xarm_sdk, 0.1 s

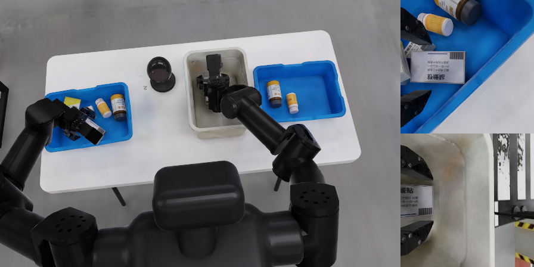R 644 -105 70, 70 -2 -72, -2 -100 1, 73. L 499 391 53, 22 3 -98, -74 66 -15, 78. Camera -43 -14 1296, 35 -2 -94, -10 -100 -2
right.set_servo_cartesian([644.3, -105.0, 70.5, 179.5, -44.3, -0.7])
right.set_gripper_position(593)
left.set_servo_cartesian([498.7, 390.7, 52.6, -171.4, 9.5, -130.5])
left.set_gripper_position(638)

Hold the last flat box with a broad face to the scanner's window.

right.set_servo_cartesian([642.3, -105.0, 131.7, 180.1, -45.0, -0.8])
right.set_gripper_position(597)
left.set_servo_cartesian([503.7, 390.4, 31.0, -171.5, 9.7, -130.7])
left.set_gripper_position(637)
